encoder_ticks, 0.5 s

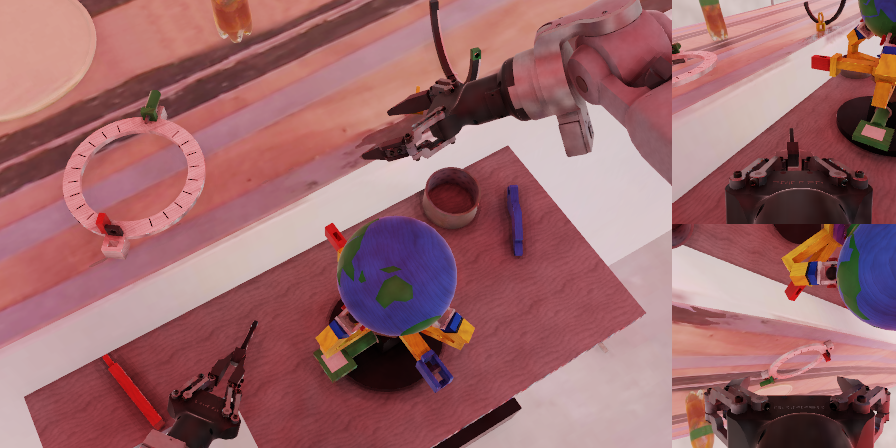R joints 27 68 -80 59 -93 26 55, 591 70 164, -8 82 -57, -91 17 38, 102. L joints 115 -44 -15 -130 -30 9 -31, 342 206 -33, 86 -13 -49, -19 -98 -7, 14. Camera 99 29 882, 45 8 -89, 18 -98 0
2354,2823,1141,2720,988,2343,2678,102,3354,1548,1877,565,1708,2155,1691,14

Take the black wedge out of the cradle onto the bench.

2354,2823,1141,2720,988,2343,2678,102,3329,1503,1911,624,1706,2130,1726,0
